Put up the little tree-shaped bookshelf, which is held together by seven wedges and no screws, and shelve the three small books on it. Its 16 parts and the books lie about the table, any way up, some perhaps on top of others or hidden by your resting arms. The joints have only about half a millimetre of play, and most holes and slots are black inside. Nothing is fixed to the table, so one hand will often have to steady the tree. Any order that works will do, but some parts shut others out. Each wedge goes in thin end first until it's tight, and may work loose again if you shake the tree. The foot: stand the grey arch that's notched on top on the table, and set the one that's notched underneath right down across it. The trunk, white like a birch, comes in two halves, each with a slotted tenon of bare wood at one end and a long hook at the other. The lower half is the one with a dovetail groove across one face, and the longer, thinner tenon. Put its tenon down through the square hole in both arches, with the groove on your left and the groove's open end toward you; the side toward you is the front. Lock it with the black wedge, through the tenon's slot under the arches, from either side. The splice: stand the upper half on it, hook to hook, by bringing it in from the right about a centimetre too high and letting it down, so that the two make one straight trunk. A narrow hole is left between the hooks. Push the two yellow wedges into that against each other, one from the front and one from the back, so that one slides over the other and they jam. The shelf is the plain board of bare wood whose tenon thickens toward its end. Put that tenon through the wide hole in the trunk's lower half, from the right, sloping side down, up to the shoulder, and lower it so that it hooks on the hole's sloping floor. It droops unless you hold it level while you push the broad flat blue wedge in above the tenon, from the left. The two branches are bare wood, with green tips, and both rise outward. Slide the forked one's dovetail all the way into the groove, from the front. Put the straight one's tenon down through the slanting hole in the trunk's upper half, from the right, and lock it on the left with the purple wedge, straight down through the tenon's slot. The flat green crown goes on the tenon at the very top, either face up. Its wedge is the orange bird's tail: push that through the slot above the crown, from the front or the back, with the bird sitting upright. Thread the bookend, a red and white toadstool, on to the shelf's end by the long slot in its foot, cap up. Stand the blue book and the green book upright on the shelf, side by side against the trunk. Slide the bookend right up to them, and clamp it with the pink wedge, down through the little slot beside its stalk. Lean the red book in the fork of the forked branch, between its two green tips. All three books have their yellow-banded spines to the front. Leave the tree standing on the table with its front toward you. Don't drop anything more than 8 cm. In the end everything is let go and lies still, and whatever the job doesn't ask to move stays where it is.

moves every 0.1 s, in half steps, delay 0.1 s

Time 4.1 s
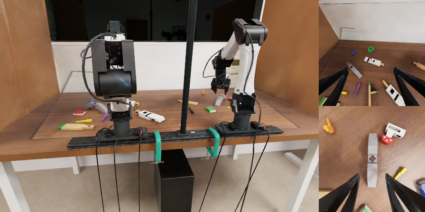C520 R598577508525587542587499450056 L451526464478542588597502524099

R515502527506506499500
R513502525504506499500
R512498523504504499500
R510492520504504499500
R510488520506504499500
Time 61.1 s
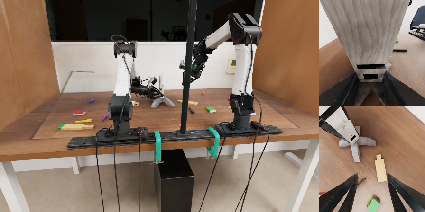C520 R541560503460587530560500580063 L508577508595525517517502402044

L502504500
L502504500
L502504500
L500500500
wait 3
L491474513509500498490
L485446526518498493490
L482434531522498492490
L482436527520500492538
L488440522516500493538
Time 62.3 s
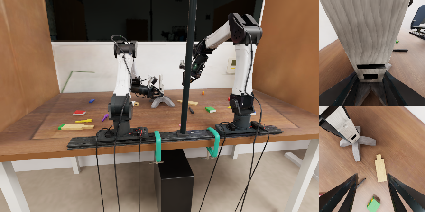C520 R541560503460587530560500580063 L508577509595525518518504402052

L486442518514500492521
L488448512512500492500
L488448512512500492500
L488448512512500492500
R494504499510500512487 L463458503507500493500
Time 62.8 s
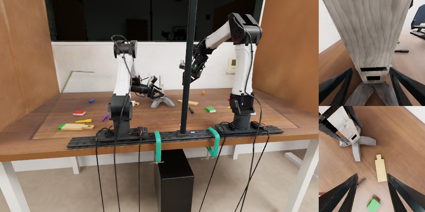C520 R541560503460587530560500580063 L507575510595524519518505402080

R488508498520500524487 L440470492501500494500
R488518475521500530493 L420478491507502503493
R491518462516500532500 L416486494520504512493
R493514462509500526500 L433498501534506515500
R494522458509498528500 L437528500533508529500
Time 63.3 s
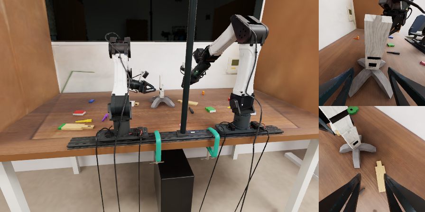C520 R539564503448574542560496580050 L494568509595525519520495402074

R492526458514498531500 L438546494520510543500
R487540442514496535500 L436538496518510552500
R482550433510494534500 L435528498519510559500
R482552433510496534500 L443536491511510559500
R484552438510496534500 L450534486507510560500
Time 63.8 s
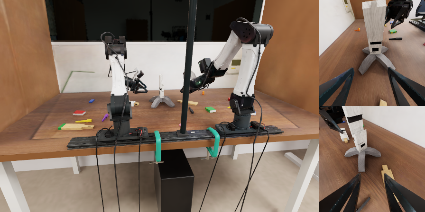C520 R536569497433551554560493580050 L482571508588544519517509402074

R477566442504496533500 L460528486503510560500
R468578445500496531500 L466526485501510559500
R453576470493496523500 L467524483499510557500
R442572495485498513500 L467524483498510555500
R451544513490502508500 L476520485498508542500
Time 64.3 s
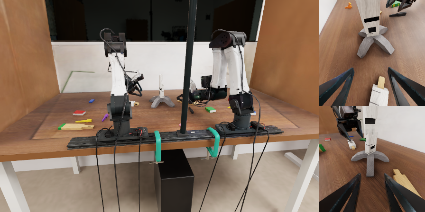C520 R529580491423528557558495581050 L474577506569570516509514401074

R470510521498504508500 L474512487499508545500
R491500513499506504500 L472506488501508549500
R497500506 L470500488499508555500
R497498504 L468498488499506557500
R497498504 L466498487499504559500
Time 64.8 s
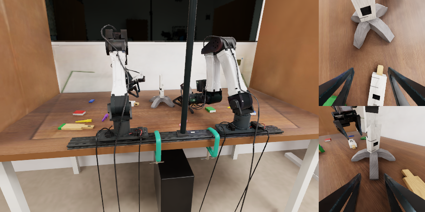C520 R525583492422527556558499581050 L469578505549586514501516401074

R495498503 L464498487499504559500
R496500501 L466496485497502558500
L466496485496502560500
L464496485496502560500
L464492485498500561500
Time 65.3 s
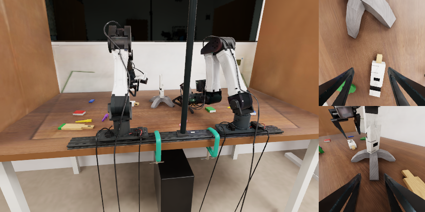C520 R524583492422527557559499581050 L464577505519597513492515401074

L463490483496500560500
L465492479496500562500
L465494479496500564500
L464492477494500564500
L463492481496500564500
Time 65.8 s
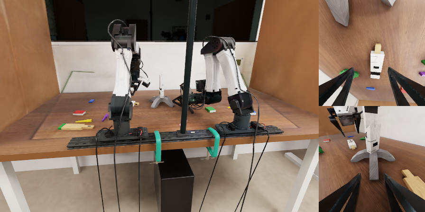C520 R524583493423527557559499580050 L460576504487598513485511402074

L460494484497500567500
L458510484496498554500
L458522484494498540500
L460530484492498529500
L468534486491498523500
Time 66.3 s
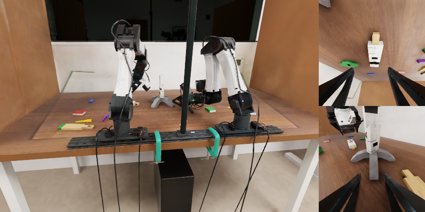C520 R524583493423527557559499580050 L456575504462591514482508402074

L472536486490498520500
L474540485490500518500
L474540485491500517500
L475538483489500516500
L476534485489500516500
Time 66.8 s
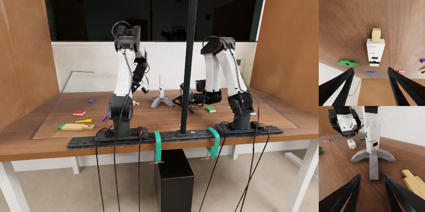C520 R524583493423527557559499580050 L454578504457589515482507402074

L479532484489500514500
L481528484489500512500
L481526484489500512500
L481524484489500512500
L483524484489500512500
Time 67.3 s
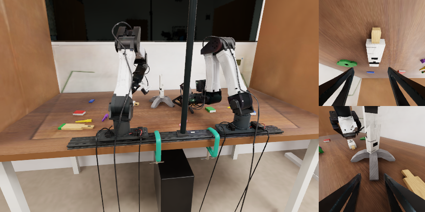C520 R524583493423527557559499580050 L453579504455588514482506402074

L484520487492502509500
L489510492495502505500
L494502497
hold
hold
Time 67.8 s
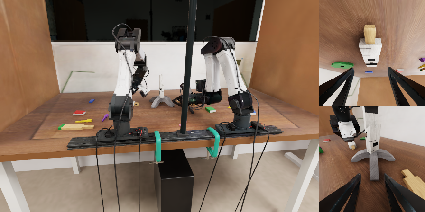C520 R524583493423527557559499580050 L451582502451587511482502402074

hold
hold
R492502511 L489520502
R482504519502498502500 L476538506500498498500
R477508524 L471548503
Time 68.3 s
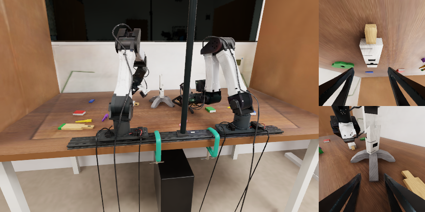C520 R523583494422526557559499581050 L450583503451587512481503402074

R477514522500496502500 L472548499
R485508513 L488528500
R484510511 L494520499
R482510511 L496514501
R479512512 L494516501
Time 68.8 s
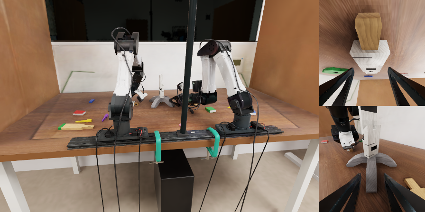C520 R519584498421523557558498581050 L445590503451587510482502402074

R486514508 L496514499
R489514506 L498512500
R490514508 L500510500
R490514510494504499500 L498510500
R494512509 L498508500
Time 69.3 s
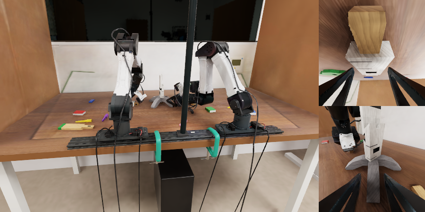C520 R515585500420523556557498582050 L444592503451587510482502402074

R495512507 L500506500
R497512507 L502506500
R497512506 L502504500
R502510502 L502504500
R502510500 L502504500
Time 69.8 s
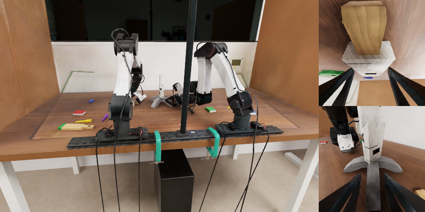C520 R513585501420523556557498582050 L444593503451587510482501402074

R504510501 L502504498
R504510501 L504502499
R502506500 L504502501
R502504500
hold
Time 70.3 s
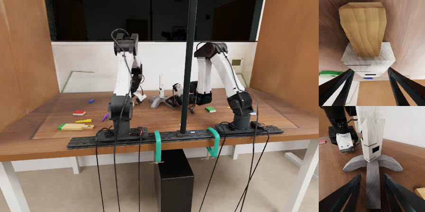C520 R514586501421524556558499581050 L444593503452587510482501402074

hold
R500502500500500500465 L500498500500498500460
R500502500500498500465 L500498500500498500460
R500502500500498500484 L500498502500500500481
R500500500500498500490 L500498502500500500489
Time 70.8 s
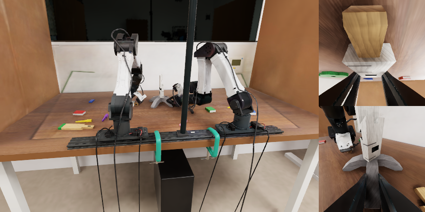C520 R514586501421525557558500581026 L444593503452587510482502402044

R500500500500500500490 L500498502500500500489
R500500500500500498490 L500498502500500500489
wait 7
L500456510506500501490
L502416519510500500490
L494398529510498500490
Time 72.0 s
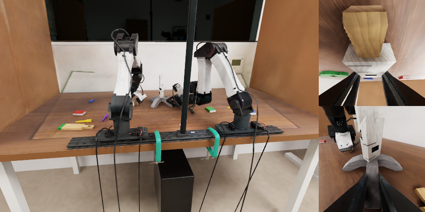C520 R514586502421525557558499581026 L444592503452587509482500402044

L488390540511498498490
L489374557518498491490
L494370564521496484490
L514382564525496474490
L533402561527494467490
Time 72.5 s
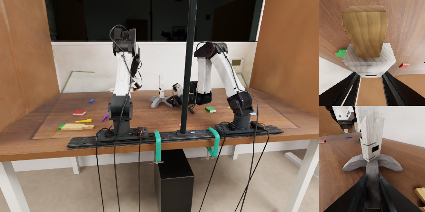C520 R514586502421525557558499581026 L442569513456589513485507401044

L556436550522498461490
L573456545522498459490
L573470535517498465490
L576472529515496462490
L581470532519496457490
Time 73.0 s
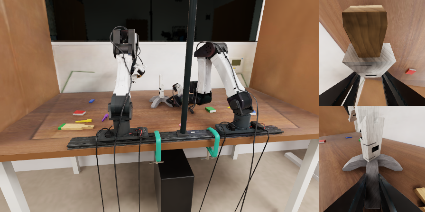C520 R514586502421525557558499581026 L450556522475594525490523403044

L594468532518496450490
L602468530518496449490
L609470527515496446490
L613472524513496443490
L616466523513498443490
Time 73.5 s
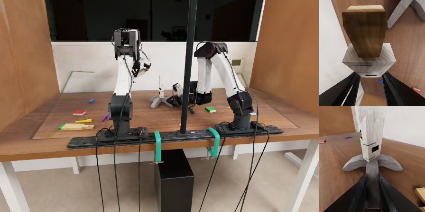C520 R514586502421525557558499581026 L464551528500594534501534406044

L617464519511500445490
L595466512508500457490
L598464509506502456490
L601464505503502454490
L591466503504502460490
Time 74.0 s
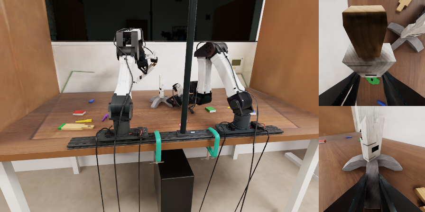C520 R514586501421525557558499581026 L481547531525589539512537408044

L596464500500504457490
L603464494499504453490
L591468491498504459490
L596470480492506458490
L599462470491508453490
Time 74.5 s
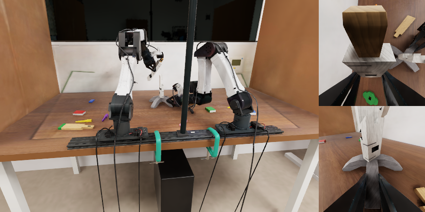C520 R514586501421525557558499581026 L495544533544580540519535408044

L587462474494508460490
L591458461488510457490
L597442454491512453490
L580444456493510462490
L581438442490512459490
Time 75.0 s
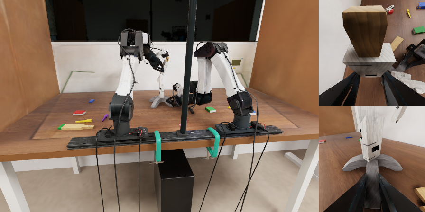C520 R514586501421525557558499581026 L509544530562571532523523405044

L584434433488514455490
L569446418484516454490
L552456412482516458490
L536462419485514464490
L516460438493510474490
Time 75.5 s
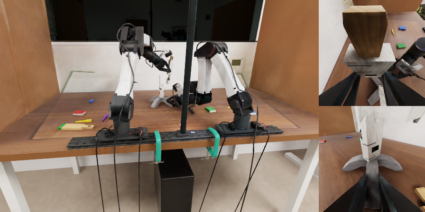C520 R514586501421525557558499581026 L519543520578559521521508403044

L501460451498508481490
L495458460503506484490
L490460467507504487490
L489462471508504489490
L491462474508506491490
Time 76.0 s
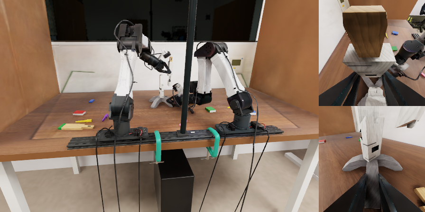C520 R514586501421525557558499581026 L518544514582555517520500402044

L493464474510506492490
L493466472508506491490
L495464473508506491490
L501462476510506492490
L504460478510506492490
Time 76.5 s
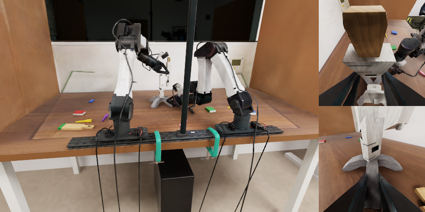C520 R514586501421525557558499581026 L516544513583554517520500402044

L506460479508506491490
L506460481508504491490
L506462481507504493490
L505466487507504493490
L503480493505502495490
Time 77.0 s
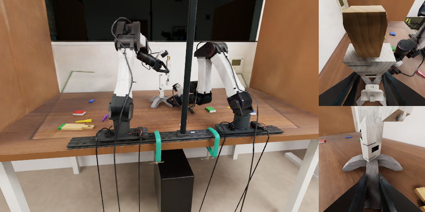C520 R514586501421525557558499581026 L516541511584552517518502402044

L503496496
L500504498
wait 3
L492502500
L484504501
L480504500498500500490
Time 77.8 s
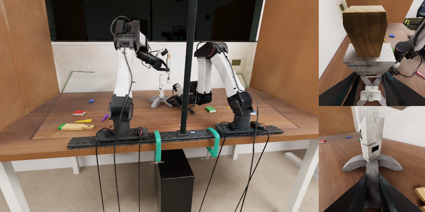C520 R514586501421525557558499581026 L516539510585550517518503402044

L486504497
L488504498
L488504498
L484504499
L484504501498502498490
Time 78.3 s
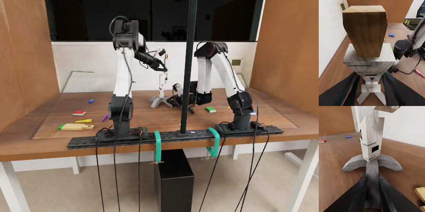C520 R514586501421525557558499581026 L512540510585550517518502402044

L489504502
L497502504
L501504504
L501504504
L501504504
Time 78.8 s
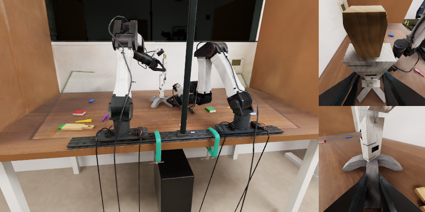C520 R514586501421525557558499581026 L511539509586549517518502402044

L501504504
L501504506
L501506506
L501510504
L500510502
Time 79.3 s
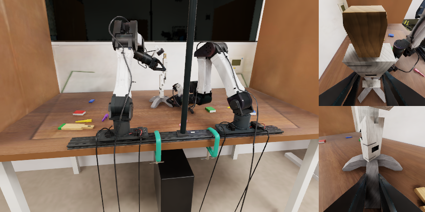C520 R514586501421525557558499581026 L511539509586549516517503402044

L500504502
hold
hold
hold
hold
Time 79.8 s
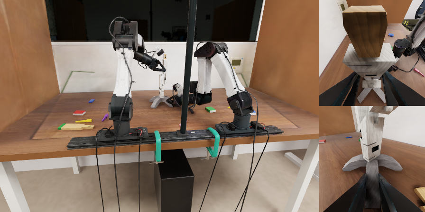C520 R514586501421525557558499581026 L511540510586549516517502402044

L498502500
L494502499
L493502497
L492502498500500502490
L492502498
L492500498
L490500500
